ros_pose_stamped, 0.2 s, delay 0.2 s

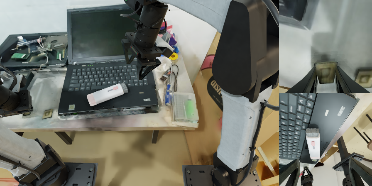R 284 19 174, -18 28 -94, -87 -49 2, 74. L 213 406 29, 25 10 -96, 26 -96 -3, 30. Camera -85 -3 570, 57 1 -82, 2 -100 0
right_pose: {position: {x: 0.2838, y: 0.0188, z: 0.1736}, orientation: {x: -0.851, y: 0.497, z: 0.152, w: 0.075}}
right_gripper: {position: 0.0741}
left_pose: {position: {x: 0.2132, y: 0.4059, z: 0.0292}, orientation: {x: -0.982, y: -0.130, z: -0.130, w: 0.032}}
left_gripper: {position: 0.0303}

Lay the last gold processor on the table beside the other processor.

right_pose: {position: {x: 0.2838, y: 0.0188, z: 0.1737}, orientation: {x: -0.852, y: 0.497, z: 0.151, w: 0.075}}
right_gripper: {position: 0.0739}
left_pose: {position: {x: 0.2124, y: 0.4011, z: 0.0159}, orientation: {x: -0.984, y: -0.124, z: -0.125, w: 0.015}}
left_gripper: {position: 0.0260}
